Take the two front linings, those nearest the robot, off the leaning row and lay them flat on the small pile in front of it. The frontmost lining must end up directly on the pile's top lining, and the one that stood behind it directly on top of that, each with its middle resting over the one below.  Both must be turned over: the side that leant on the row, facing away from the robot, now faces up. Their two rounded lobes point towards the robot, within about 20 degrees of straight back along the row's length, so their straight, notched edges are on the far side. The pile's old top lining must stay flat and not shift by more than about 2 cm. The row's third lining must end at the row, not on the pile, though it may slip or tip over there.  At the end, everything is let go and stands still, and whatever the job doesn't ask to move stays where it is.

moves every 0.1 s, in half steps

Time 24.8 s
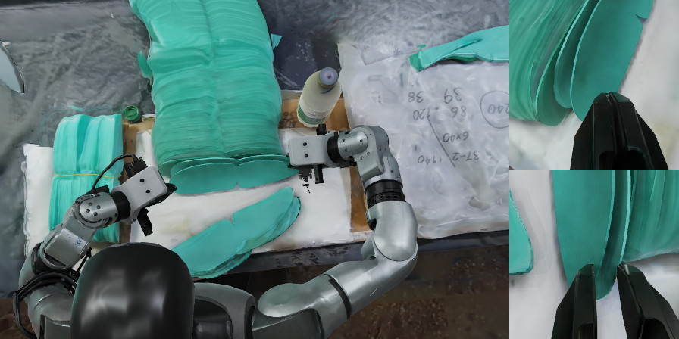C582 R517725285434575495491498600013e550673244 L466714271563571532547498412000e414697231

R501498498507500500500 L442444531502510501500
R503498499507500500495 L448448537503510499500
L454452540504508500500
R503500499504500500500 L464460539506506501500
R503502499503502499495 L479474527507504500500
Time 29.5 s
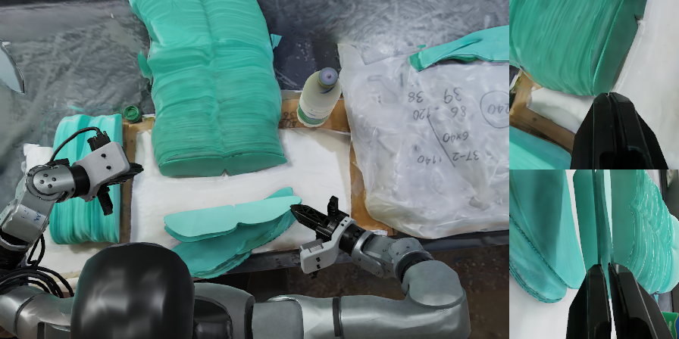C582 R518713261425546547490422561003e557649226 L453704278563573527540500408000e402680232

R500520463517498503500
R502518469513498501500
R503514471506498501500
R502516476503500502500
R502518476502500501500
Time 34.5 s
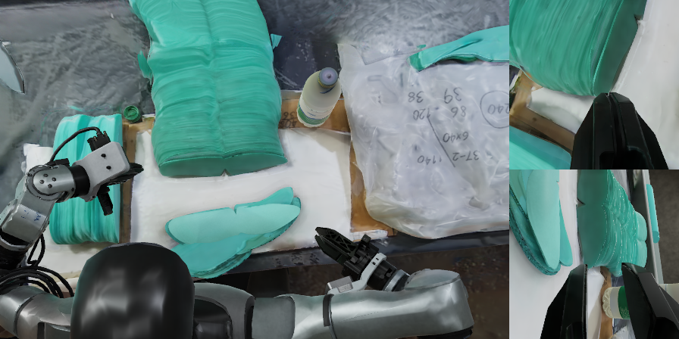C582 R527702250426536557498414551020e554641229 L453704278563573527540500408000e402680232

R505504496
R504502498
hold
hold
hold
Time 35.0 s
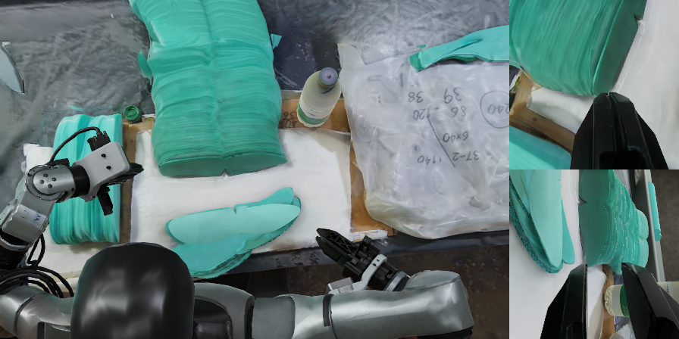C582 R528702250426536557498415552020e554641229 L453704278563573527540500408000e402680232

hold
hold
hold
hold
hold
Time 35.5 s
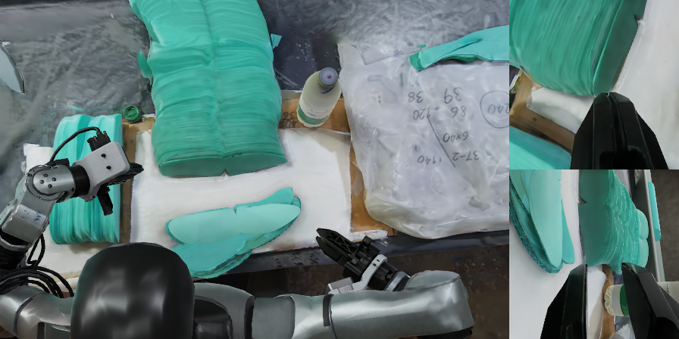C582 R528702250427536557498415552020e554641229 L453704278563573527540500408000e402680232

hold
hold
hold
hold
hold
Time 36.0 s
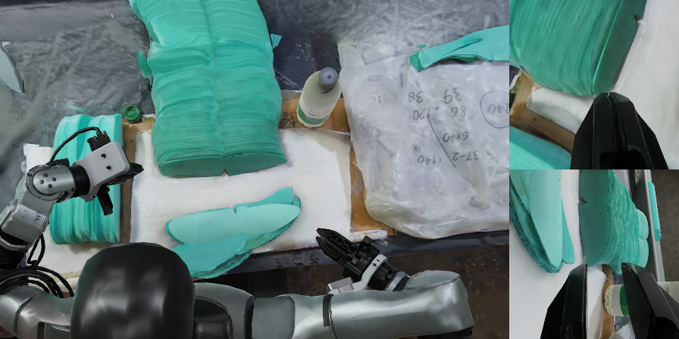C582 R528702250427536557498415552020e554641229 L453704278563573527540500408000e402680232

done
